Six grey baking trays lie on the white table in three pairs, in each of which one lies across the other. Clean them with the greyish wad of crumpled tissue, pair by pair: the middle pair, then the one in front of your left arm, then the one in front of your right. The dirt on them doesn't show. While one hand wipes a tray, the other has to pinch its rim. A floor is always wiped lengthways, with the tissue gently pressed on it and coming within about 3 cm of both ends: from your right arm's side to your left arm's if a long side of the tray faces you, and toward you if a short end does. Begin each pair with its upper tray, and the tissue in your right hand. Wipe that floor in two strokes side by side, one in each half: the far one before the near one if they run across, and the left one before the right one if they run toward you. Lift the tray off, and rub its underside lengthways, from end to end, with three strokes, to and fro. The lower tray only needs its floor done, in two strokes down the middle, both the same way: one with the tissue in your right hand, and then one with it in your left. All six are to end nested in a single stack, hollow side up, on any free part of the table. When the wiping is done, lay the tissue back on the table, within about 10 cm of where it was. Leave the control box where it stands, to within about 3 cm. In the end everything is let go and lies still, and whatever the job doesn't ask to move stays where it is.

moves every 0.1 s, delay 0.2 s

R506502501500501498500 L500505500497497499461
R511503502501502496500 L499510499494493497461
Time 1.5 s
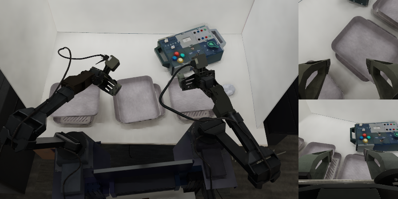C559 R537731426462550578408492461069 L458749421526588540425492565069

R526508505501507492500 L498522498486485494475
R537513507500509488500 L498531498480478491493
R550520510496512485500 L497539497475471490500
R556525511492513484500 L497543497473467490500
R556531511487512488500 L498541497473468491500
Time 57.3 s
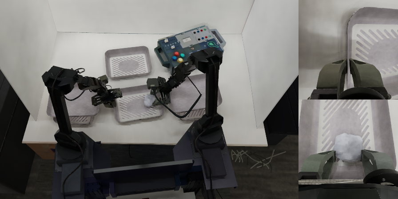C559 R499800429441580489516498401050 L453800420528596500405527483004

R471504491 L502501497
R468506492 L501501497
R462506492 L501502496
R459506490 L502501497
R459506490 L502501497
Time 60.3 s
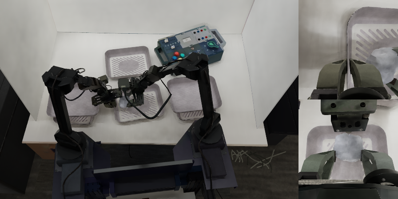C559 R467793422444582487517496402050 L453800420528596500405527483004

L500501498
L501501498
L501501497
L501501498
L501501498
R507499502 L497500498
R513497502 L493501497
R532497506 L490500496
R549497511 L488499497
R559502514501503500490 L489499497
R560507512500504499490 L492499499
R550510508500504499490 L494499499
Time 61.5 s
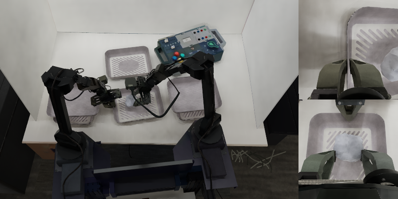C559 R478792424444582487518497402050 L452800419528596499405527484004

R541511505500504499490 L494499500
R527514502 L494499500
R517517500 L494499500
R511518498 L496499500
R508518496 L498499501
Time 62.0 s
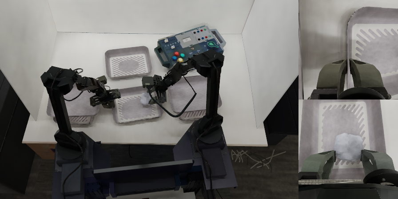C559 R495796429443582491514499401050 L451800419528596499405527484004

R506513496
R506509495
R505506495
R505506495
R505506495
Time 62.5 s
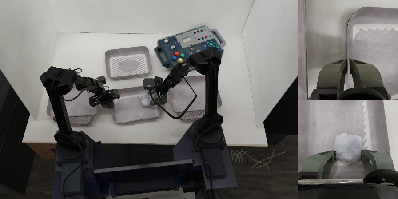C559 R496799429443582492514499401050 L450800418528596499405527484004

R506506496
R504504497
R503503498
R501501498
hold
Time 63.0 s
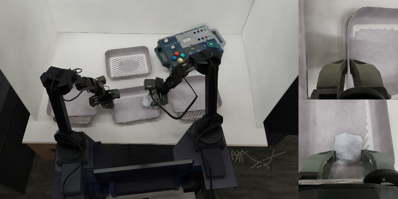C559 R497800428444582491513498401050 L450800418528596499405527484004

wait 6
R501505498
R500510494499501500490
R500510495
R501507497
R499504496
